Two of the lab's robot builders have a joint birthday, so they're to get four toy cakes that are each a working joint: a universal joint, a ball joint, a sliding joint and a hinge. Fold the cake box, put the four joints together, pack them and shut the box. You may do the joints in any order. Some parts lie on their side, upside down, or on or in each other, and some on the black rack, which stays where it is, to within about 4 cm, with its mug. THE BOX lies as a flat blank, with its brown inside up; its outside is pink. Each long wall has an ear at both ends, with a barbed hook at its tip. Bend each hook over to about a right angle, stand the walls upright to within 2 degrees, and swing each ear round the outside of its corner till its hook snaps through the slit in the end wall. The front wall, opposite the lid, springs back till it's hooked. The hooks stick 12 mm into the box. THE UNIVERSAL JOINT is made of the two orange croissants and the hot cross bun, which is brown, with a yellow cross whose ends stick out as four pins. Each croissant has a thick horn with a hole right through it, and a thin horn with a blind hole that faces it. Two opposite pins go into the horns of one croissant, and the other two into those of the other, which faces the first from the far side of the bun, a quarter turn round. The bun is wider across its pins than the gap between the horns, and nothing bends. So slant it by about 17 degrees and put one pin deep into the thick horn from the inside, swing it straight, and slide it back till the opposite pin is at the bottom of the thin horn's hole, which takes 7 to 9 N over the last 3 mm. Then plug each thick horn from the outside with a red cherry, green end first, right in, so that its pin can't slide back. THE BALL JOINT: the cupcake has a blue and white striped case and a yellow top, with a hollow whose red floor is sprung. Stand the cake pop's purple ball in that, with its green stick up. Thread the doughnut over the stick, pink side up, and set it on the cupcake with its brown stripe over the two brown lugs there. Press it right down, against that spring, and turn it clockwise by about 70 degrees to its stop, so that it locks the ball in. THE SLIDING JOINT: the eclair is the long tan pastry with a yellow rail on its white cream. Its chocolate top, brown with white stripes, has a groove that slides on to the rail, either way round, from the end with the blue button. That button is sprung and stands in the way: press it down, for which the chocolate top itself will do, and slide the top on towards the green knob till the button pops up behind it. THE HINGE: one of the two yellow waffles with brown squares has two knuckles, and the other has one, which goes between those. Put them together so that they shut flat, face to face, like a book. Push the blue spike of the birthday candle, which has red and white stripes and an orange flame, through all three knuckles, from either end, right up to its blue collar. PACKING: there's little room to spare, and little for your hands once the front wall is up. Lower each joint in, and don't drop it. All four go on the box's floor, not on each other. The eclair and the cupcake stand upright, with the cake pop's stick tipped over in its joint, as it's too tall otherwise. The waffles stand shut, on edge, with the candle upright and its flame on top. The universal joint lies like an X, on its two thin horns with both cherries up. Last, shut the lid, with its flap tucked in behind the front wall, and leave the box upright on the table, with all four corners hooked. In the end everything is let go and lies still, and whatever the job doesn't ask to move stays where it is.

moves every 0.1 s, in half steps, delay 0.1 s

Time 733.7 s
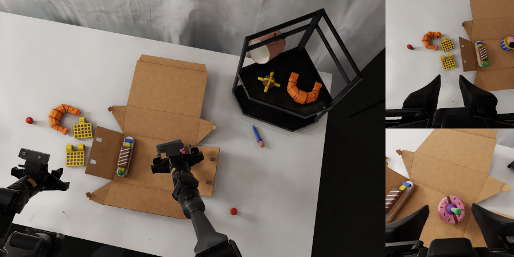C574 R485802320483576563596499527096 L397779301514586549596500473044

R502506500500498500500
R502512502
R502516502
R504520500498498498500
R504528500
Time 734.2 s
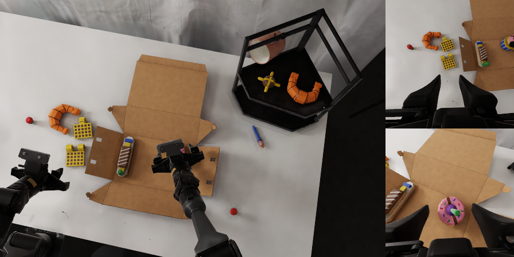C574 R486802321482575563596499528096 L397779301514586549596500473044

R504530500496496498500
R502526498
R502520498
R502514498
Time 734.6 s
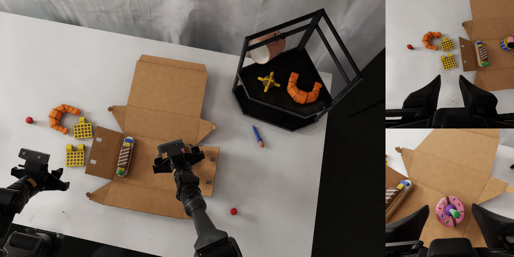C574 R486804321481576563596499530096 L397779301514586549596500473044

R502514498
R502514498
R502514498
R502514496
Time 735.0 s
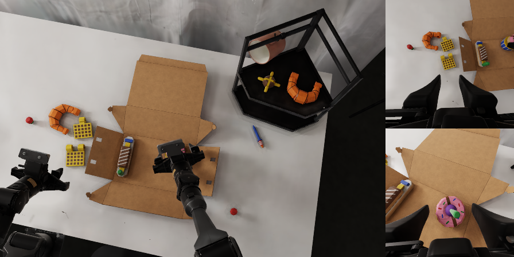C574 R486804322481575563595499530096 L397779301514586549596500473044

R502514496
R502514498
R502514498
R502512498
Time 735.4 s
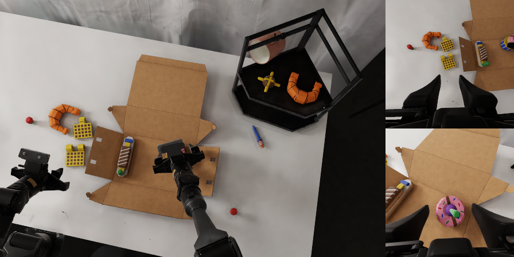C574 R486804321481576563595499530096 L397779301514586549596500473044

R502512498
R502512498
R502512498
R502512498
R502512498
R502512498
R502512498
R502512498
R502512498
R502512498
R502510498
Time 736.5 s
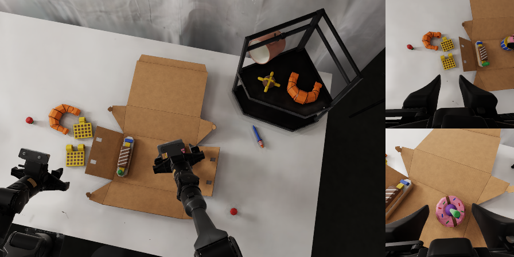C574 R486805321481576562595499530096 L397779301514586549596500473044

R502508498
R502504500
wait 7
R500500500500500500495
R500500500500500500495
